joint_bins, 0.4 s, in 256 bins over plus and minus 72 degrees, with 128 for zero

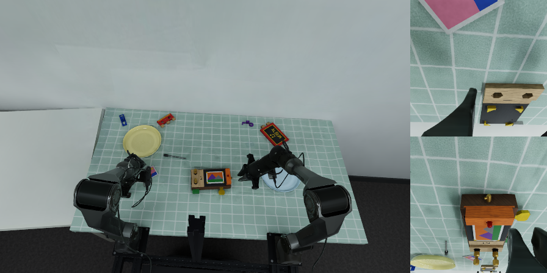R joints 14 93 -49 39 52 69, 247 -124 96, -5 49 -87, -99 -11 0, 16. L joints -5 88 -32 33 47 54, 198 368 48, -4 41 -91, -100 -8 0, 90. Camera -141 30 1025, 53 1 -85, 6 -100 3

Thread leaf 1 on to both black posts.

128 128 128 128 128 128 40 129 128 130 134 128 125 233
